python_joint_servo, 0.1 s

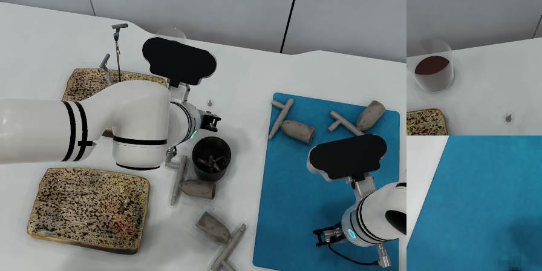R joints 54 89 -153 -81 62 61 41, 327 -160 20, 10 4 -99, 35 -94 0, 2. L joints -65 -101 160 61 -39 -41 -79, 490 91 53, 54 -8 -84, -16 -99 -1, 23. Camera 114 10 775, 42 8 -90, 19 -98 0
right.servo_j([0.936, 1.547, -2.667, -1.419, 1.080, 1.064, 0.717])
right.gripper.move(0.002)
left.servo_j([-1.137, -1.761, 2.785, 1.062, -0.684, -0.719, -1.379])
left.gripper.move(0.023)

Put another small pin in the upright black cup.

right.gripper.move(0.000)
left.servo_j([-1.142, -1.766, 2.781, 1.053, -0.693, -0.717, -1.372])
left.gripper.move(0.024)
